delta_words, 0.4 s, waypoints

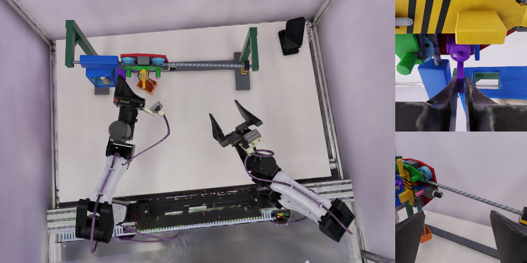R 92 1012 259, -45 -42 79, 87 0 49, 86. L -241 1067 378, 14 -12 98, -16 98 14, 8. Camera 1391, 1 98 19, 100 -1 0

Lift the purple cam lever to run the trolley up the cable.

R right 0 close 1 L right 1 down 7 away 1 cw 2 tipright 17 close 7
